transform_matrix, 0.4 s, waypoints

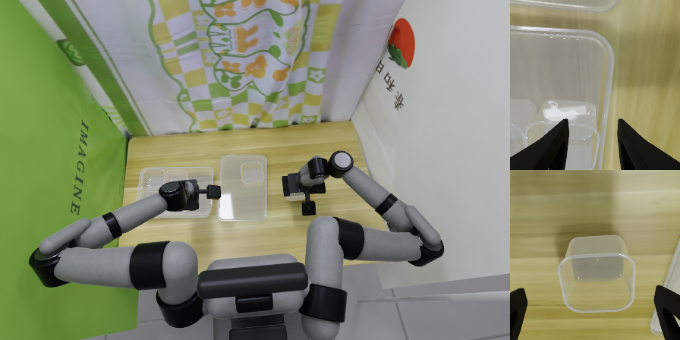R 312 -186 135, 2 -2 -100, 1 100 -2, 89. L 300 194 127, -4 -1 -100, -100 1 4, 34. Camera -36 -10 1126, 41 -2 -91, -8 -100 -2
right matrix: -1.000 0.013 0.024 0.312 0.012 1.000 -0.023 -0.186 -0.025 -0.022 -0.999 0.135; gripper: 0.089
left matrix: -0.008 -0.999 -0.038 0.300 -1.000 0.008 -0.010 0.194 0.011 0.038 -0.999 0.127; gripper: 0.034

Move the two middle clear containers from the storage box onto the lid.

left matrix: -0.090 -0.996 0.003 0.379 -0.996 0.090 0.002 0.274 -0.002 -0.003 -1.000 0.132; gripper: 0.036
